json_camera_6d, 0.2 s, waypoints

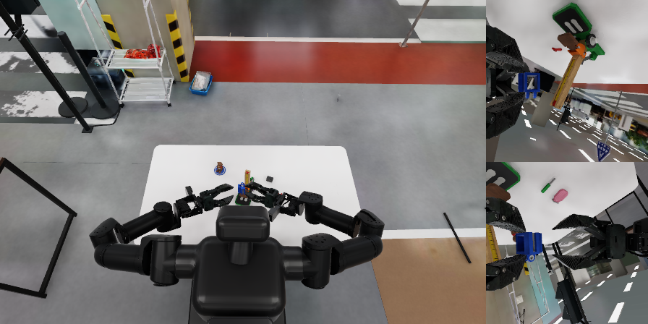R 14 134 1339, -86 -28 42, 2 -85 -52, 36. L -47 146 1321, 87 -25 43, 2 -85 -52, 50. Camera 1384, 1 -54 -84
{"right": {"position": [0.014, 0.134, 1.339], "rotation": [-0.503, 0.440, -0.744, 0.020, -0.855, -0.519], "gripper": 0.036}, "left": {"position": [-0.047, 0.146, 1.321], "rotation": [-0.496, -0.459, 0.737, 0.015, -0.853, -0.522], "gripper": 0.050}}

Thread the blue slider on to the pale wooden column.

{"right": {"position": [0.014, 0.134, 1.339], "rotation": [-0.503, 0.443, -0.742, 0.017, -0.854, -0.521], "gripper": 0.000}, "left": {"position": [-0.031, 0.141, 1.327], "rotation": [-0.494, -0.439, 0.751, -0.015, -0.859, -0.512], "gripper": 0.050}}
